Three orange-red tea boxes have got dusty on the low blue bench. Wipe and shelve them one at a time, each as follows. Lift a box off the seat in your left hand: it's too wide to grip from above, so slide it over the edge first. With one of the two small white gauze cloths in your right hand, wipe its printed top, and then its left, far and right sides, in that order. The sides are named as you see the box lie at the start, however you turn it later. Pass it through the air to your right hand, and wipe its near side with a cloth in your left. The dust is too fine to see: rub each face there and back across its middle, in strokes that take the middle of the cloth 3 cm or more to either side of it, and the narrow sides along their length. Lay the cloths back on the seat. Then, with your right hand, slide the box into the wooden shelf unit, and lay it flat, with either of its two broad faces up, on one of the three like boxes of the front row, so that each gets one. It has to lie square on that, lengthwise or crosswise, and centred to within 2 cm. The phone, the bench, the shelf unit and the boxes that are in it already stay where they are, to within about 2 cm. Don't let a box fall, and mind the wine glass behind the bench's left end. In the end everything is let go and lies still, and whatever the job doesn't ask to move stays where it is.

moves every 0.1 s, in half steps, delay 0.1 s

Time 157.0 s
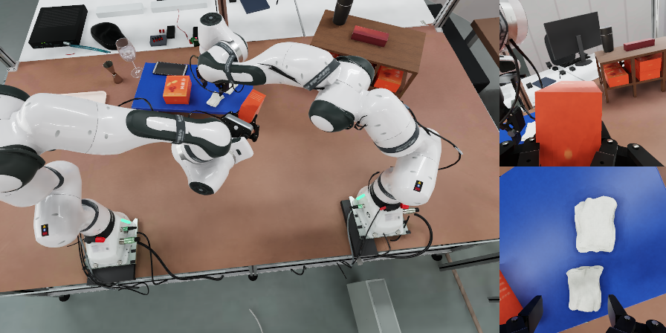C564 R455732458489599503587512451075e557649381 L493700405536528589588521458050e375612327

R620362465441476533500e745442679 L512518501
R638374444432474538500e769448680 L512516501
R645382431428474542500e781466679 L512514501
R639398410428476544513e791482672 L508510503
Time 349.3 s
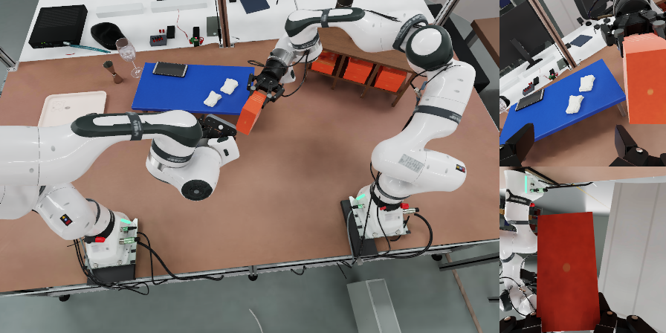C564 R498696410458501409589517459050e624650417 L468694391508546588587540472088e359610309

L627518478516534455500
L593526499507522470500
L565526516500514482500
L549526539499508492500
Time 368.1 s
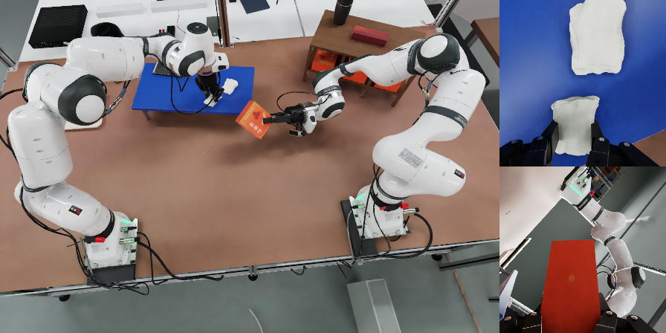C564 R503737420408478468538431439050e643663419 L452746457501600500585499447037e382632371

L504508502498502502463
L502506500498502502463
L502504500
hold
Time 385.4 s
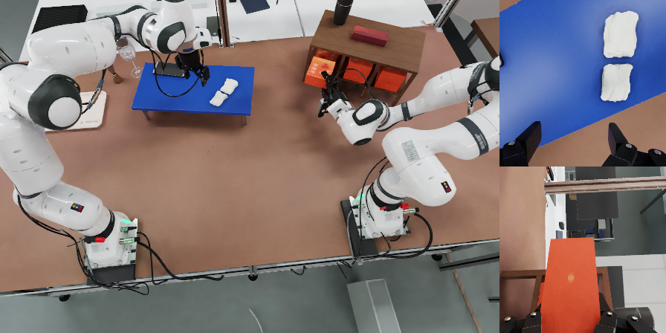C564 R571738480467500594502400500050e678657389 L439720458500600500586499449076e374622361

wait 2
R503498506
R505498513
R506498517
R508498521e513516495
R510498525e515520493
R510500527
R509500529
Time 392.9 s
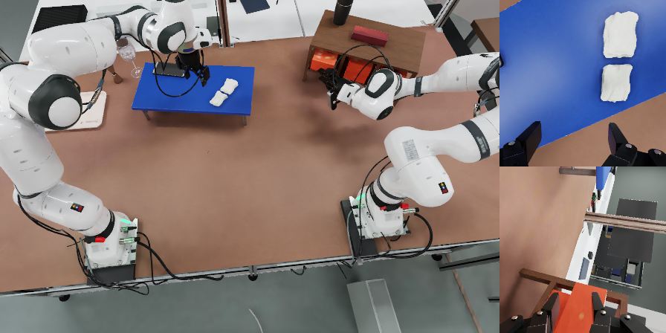C564 R570741486445524580471405509033e679653384 L439720458501600500586499449076e374622361

R501504510
R501504510
R501504510
R501504508
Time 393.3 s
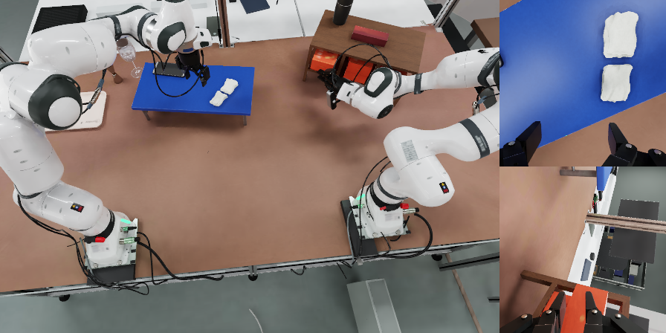C564 R570741487445526580471405511025e676649385 L439720458501600500586499449076e374622361

R502502504
hold
hold
hold
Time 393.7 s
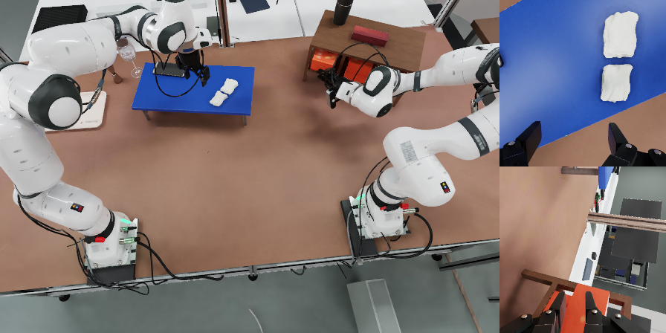C564 R570742487446527580471405512025e674647386 L439720458501600500586499449076e374622361

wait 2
R498498496
R498498496
R500498500
R501498506
R506496519
R511496531
R514496541e489498513
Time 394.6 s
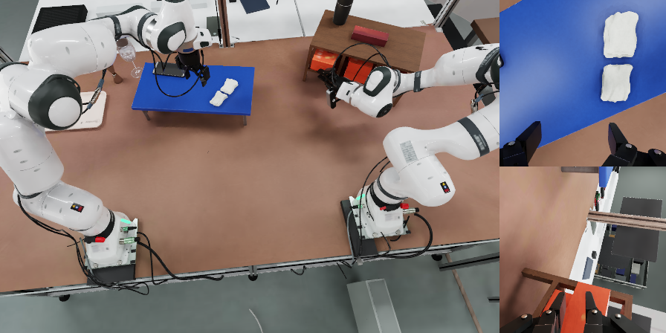C564 R571742488446526580471405512025e674647387 L439720458500600500586500449076e374622361

R516498548e486498519
R512500549
R510500549500496500500
R512502547
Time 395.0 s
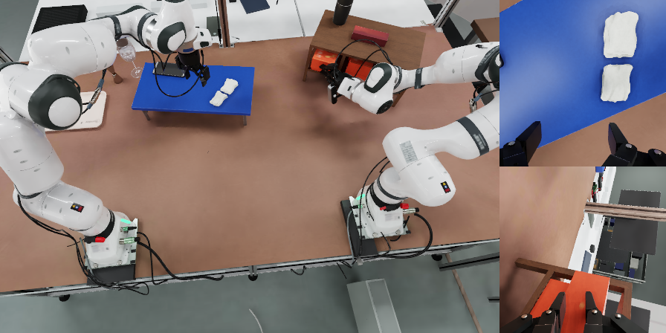C564 R573741494448525582473404512025e673647388 L439720458500600500586500449076e374622361

R514502547e482498522
R512504539498494498500e482498518
R509506533498494498500
R506506523498494496500
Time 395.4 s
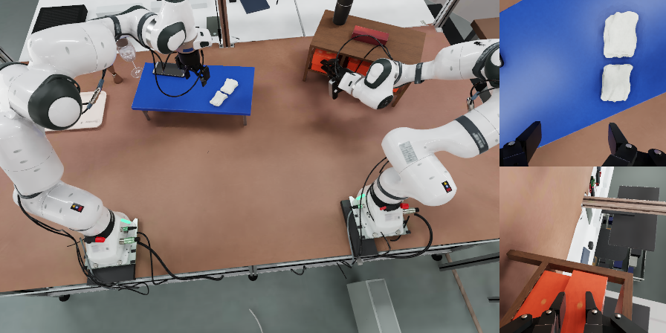C564 R575740500448524582474404511025e672648390 L439720458500600500586500449076e374622361

R503506512498494496500
R503508506498494496500
R502508504498494496500
R502508504498494496500
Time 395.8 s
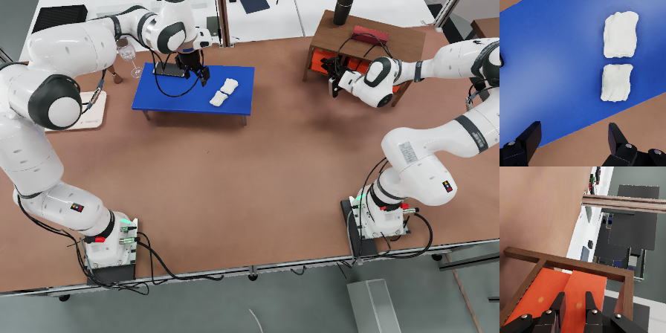C564 R575740502449524582474404511025e671648391 L439720458500600500586500449076e374622361

R502506504498494496500
R502506504496494498500
R502504504
R504502504
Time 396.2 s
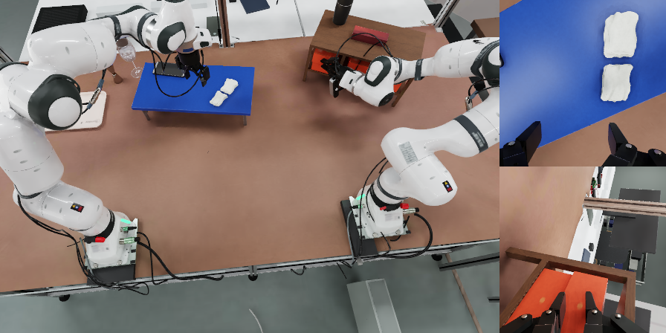C564 R575740502447525581473404511025e671648391 L439720458500600500586500449076e374622361

hold
hold
hold
hold
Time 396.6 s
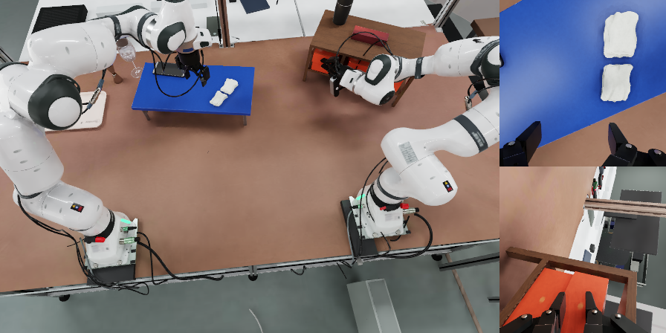C564 R576741503446526580472405512025e671648391 L439720458500600500586500449076e374622361

R505500488
R508496479
R519490450
R529482422
R552468396e526446396
R567456380e533442364
R575452380504502500540
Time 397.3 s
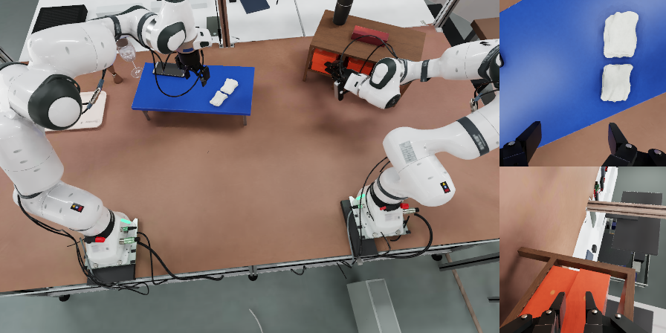C564 R580740495446526580472405513025e673645384 L439720458500600500586500449076e374622361

R573454388504502498540
R548462416504500500540
R521468446504498500540
R497472472506498503530
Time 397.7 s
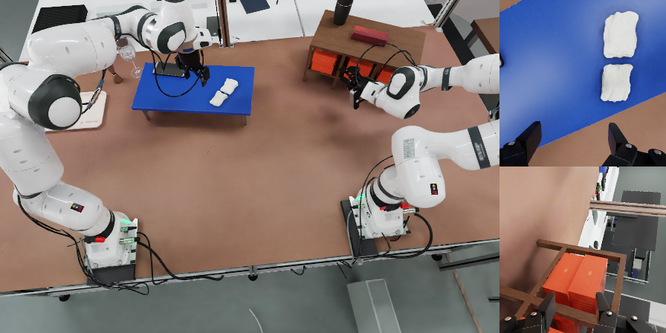C564 R593736481448528581471405514055e678639366 L439720458500600500586500449076e374622361

R481474488506496503517
R476472494506496503506
R478472496506496503500
R480474496506496503500
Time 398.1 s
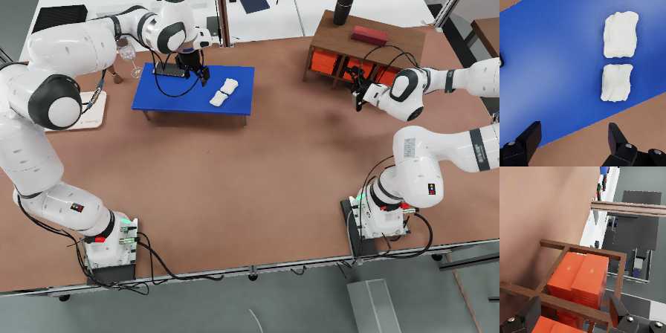C564 R594736479448528581471405514079e678639363 L439720458500600500586500449076e374622361

R486478497506498503500
R494484497
R502490498
R506494501
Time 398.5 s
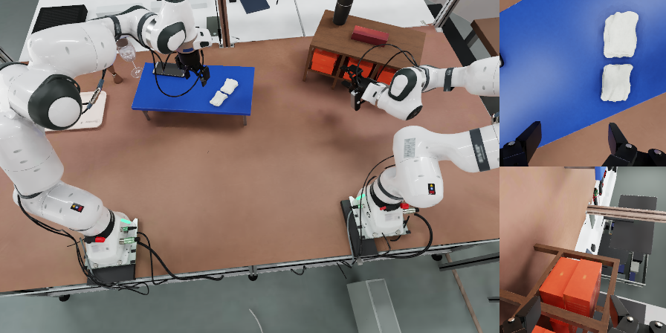C564 R591734478446527580471405512079e678638363 L439720458500600500586500449076e374622361

R504496500
R502496502
R498494502
R496496504
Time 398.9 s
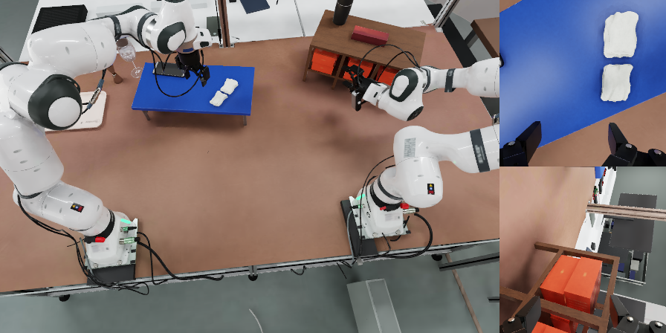C564 R592733478447526580471405512079e678638362 L439720458500600500586500449076e374622361

R496496502
hold
hold
hold
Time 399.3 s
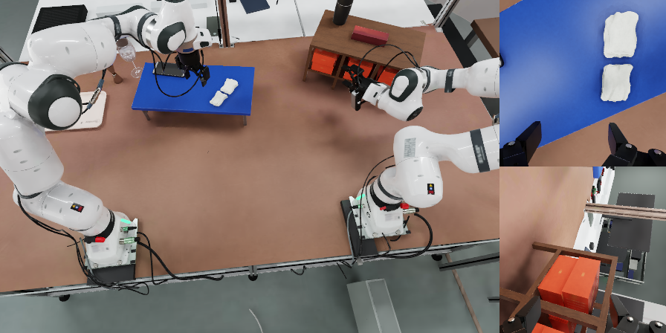C564 R592733478447525581472405511079e678638362 L439720458500600500586500449076e374622361

hold
hold
hold
hold
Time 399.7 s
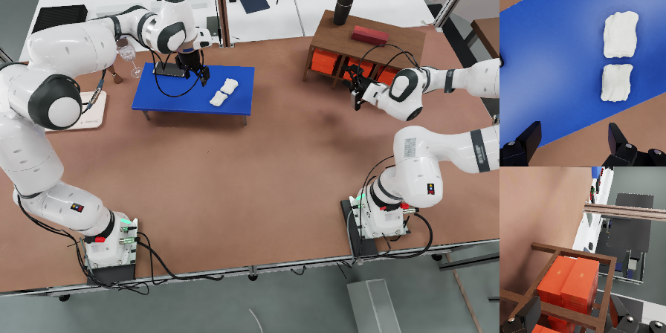C564 R591733478446525581472405511079e679639362 L439720458500600500586500449076e374622361

hold
hold
hold
hold
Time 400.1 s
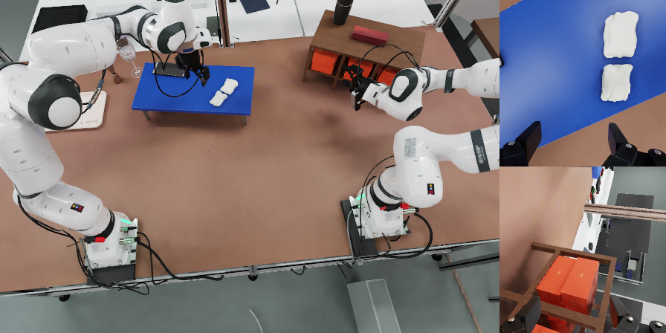C564 R591733478446525581472405511079e679639362 L439720458500600500586500449076e374622361

hold
hold
hold
hold
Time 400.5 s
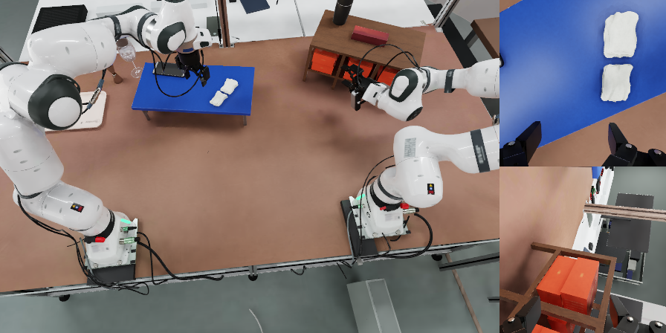C564 R591733478446525581472405511079e679639362 L439720458500600500586500449076e374622361

hold
hold
hold
hold
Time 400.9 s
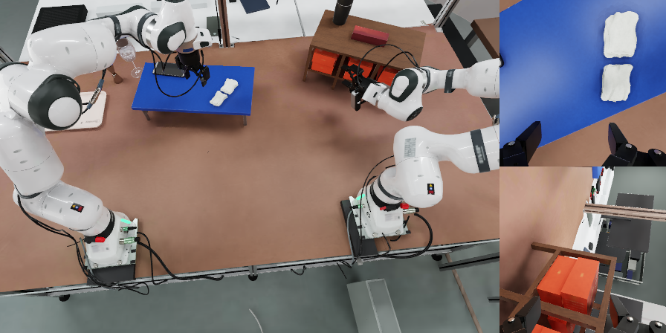C564 R592733478446525581472405511079e679639362 L439720458500600500586500449076e374622361

done
